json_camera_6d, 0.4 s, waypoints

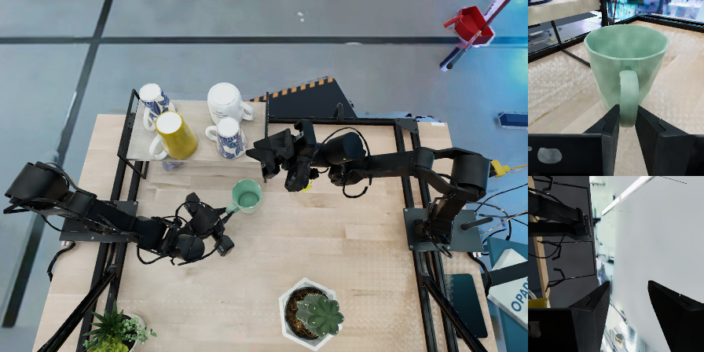R -19 -56 600, -88 -4 -47, 45 -34 -83, 35. L -100 103 833, 70 -40 59, 63 73 -26, 13. Camera 899, -1 -36 -93
{"right": {"position": [-0.019, -0.056, 0.600], "rotation": [0.130, 0.939, -0.318, 0.450, -0.341, -0.825], "gripper": 0.035}, "left": {"position": [-0.100, 0.103, 0.833], "rotation": [0.329, -0.559, -0.761, 0.634, 0.728, -0.261], "gripper": 0.013}}

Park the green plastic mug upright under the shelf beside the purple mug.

{"right": {"position": [-0.019, -0.056, 0.600], "rotation": [0.128, 0.940, -0.317, 0.451, -0.340, -0.825], "gripper": 0.036}, "left": {"position": [-0.113, 0.097, 0.841], "rotation": [0.320, -0.576, -0.752, 0.667, 0.701, -0.253], "gripper": 0.000}}
